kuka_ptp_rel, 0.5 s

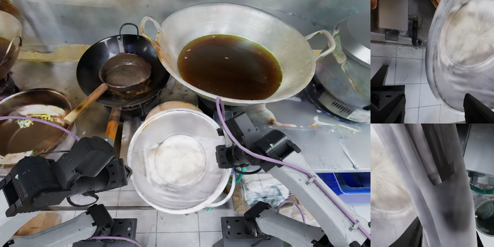R joints 34 57 62 -71 -1 26, 177 -137 223, 32 25 -91, 18 -96 -20, 16. L joints -51 44 71 -88 -7 -58, 103 166 281, 41 -31 -86, 9 -93 37, 54. Camera -117 4 856, 56 -3 -83, -2 -100 3

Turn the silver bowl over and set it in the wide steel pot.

R: GRIP(0.0)
L: PTP_REL {A1 3.23, A2 -1.95, A3 -14.08, A4 15.49, A5 1.10, A6 3.59}
L: GRIP(54.4)
